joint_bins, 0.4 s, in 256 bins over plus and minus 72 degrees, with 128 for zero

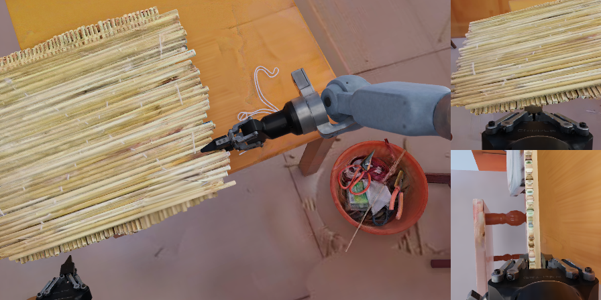R joints 22 61 -110 59 147 -35 -58, 533 -13 533, 6 98 -21, -1 -21 -98, 22. L joints 88 -24 -24 -121 -65 18 -24, 432 308 497, 75 -13 -65, -17 -98 -1, 0. Camera 196 77 1530, 31 -12 -94, -36 -93 0

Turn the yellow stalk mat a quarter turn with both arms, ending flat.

129 129 126 128 129 129 127 0 124 123 137 129 134 128 126 0
